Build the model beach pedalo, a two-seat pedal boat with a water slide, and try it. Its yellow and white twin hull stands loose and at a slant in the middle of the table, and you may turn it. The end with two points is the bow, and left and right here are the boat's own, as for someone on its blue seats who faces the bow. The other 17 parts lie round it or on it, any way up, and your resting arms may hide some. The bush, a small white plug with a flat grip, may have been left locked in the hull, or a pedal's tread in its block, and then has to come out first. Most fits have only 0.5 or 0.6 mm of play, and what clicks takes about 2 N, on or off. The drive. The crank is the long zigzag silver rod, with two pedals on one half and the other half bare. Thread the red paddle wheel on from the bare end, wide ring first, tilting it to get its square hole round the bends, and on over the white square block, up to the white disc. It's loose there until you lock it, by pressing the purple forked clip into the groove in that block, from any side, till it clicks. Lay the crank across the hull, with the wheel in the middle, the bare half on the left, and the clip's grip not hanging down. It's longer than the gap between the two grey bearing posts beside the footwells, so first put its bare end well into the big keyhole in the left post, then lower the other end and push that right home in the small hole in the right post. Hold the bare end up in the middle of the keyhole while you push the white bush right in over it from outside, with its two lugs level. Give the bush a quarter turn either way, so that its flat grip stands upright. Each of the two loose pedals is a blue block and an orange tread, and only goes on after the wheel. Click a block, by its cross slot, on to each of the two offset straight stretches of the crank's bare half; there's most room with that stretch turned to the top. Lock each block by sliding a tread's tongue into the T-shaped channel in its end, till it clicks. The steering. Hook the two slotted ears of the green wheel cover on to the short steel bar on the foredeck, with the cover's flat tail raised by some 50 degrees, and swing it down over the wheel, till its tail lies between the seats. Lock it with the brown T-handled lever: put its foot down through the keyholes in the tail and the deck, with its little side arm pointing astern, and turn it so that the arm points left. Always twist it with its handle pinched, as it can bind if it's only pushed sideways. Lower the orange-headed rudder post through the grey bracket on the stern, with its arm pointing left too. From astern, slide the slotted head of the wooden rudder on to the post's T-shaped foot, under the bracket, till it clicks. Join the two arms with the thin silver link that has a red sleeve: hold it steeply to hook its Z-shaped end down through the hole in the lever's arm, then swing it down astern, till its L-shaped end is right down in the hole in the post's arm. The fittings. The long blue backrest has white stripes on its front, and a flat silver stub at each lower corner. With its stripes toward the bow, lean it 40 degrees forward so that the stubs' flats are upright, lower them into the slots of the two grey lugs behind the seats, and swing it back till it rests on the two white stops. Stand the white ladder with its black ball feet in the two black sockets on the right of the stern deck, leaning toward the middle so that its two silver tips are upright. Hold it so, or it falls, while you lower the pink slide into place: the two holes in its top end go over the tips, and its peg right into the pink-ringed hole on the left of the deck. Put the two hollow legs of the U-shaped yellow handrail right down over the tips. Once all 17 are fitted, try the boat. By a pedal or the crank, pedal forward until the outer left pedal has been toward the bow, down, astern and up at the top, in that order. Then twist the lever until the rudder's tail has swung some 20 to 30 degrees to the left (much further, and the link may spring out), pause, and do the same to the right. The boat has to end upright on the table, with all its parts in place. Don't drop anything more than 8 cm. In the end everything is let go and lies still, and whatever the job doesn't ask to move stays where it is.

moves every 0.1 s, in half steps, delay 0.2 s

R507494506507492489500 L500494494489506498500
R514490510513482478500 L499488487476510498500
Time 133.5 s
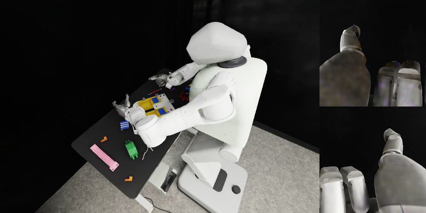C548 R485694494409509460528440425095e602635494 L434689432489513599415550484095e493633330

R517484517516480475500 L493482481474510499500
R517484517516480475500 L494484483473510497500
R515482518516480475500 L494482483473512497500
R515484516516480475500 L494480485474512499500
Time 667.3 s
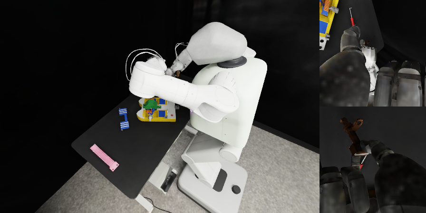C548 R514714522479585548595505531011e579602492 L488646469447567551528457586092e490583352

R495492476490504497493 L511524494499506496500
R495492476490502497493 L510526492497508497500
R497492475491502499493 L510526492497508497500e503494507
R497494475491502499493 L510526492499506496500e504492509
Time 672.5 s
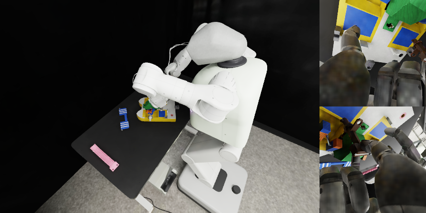C548 R505700458497594467600503500011e578597491 L507707434471593525539487591093e491594365

R496498478491502499493 L503518484494500500500e505500513
R497500480493502498493 L501516487
R497500482493502498493 L501516487496500500500
R498498484493502498493 L502514489
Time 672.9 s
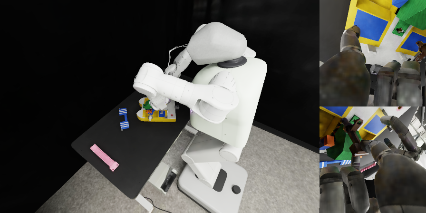C548 R504700454497592461600502498011e578599491 L508711431471593522539491592093e491595366

R501498491 L502508493
R499502492
R498506490496500500493
R498508488
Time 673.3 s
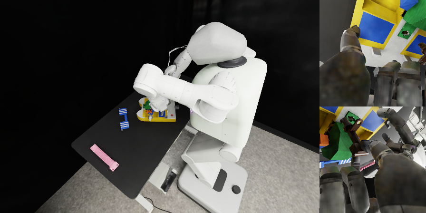C548 R504700451498591459600501497011e577600491 L508713429472594520539492592093e491596366

R498508490496502500493
R498506490
R499504492497500499493e492502495
R497504493496500500493
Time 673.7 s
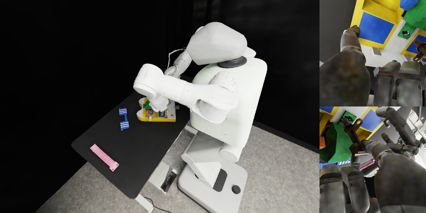C548 R504702449498590456600500496011e576602491 L508713429472594520539492592093e491596366

R497504493 Le504494509
R499504492 Le504494509
R498502494
R498502494498502501493
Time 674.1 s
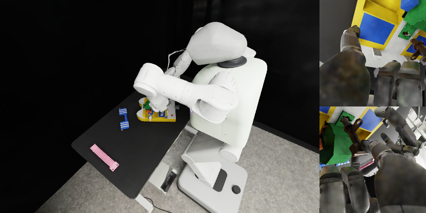C548 R504703448498589455600500496011e575603490 L508713429471594520539492592093e491596367

R498502494
R500504494496500500493
R498504494
R500504494
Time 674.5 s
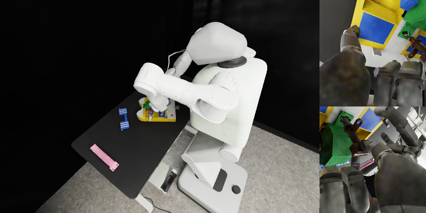C548 R504703447498589454600500495011e575603490 L508713429472594520539492592093e492596367

R499502492497500499493
R498502494
R500504494
R500502496
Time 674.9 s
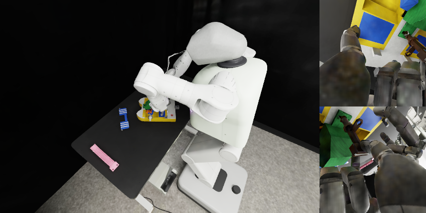C548 R503704446498588452600499495011e575605490 L508713429472594520539492592093e492596367

hold
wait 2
R496500500499504503493
R494500500501506502493
hold
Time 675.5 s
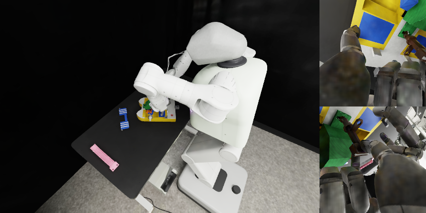C548 R503705445497587452600500494011e574605489 L508713429472594520539492592093e492596367

hold
hold
hold
R500504500
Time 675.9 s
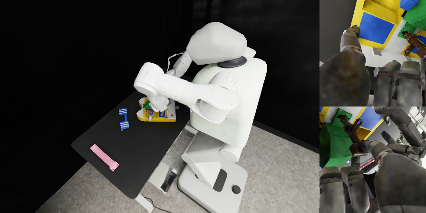C548 R503705445497588452600500492011e574605489 L508713429472594520539492592093e492596367

R500506500
R502506499
R502506499
R500508500
R500506500
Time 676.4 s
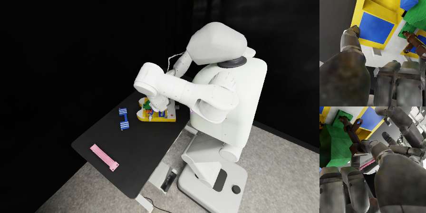C548 R503706445496588452600500492011e574606489 L508713429472594520539492592093e492596367

R500504500
R500506500
R502506499
R502506499
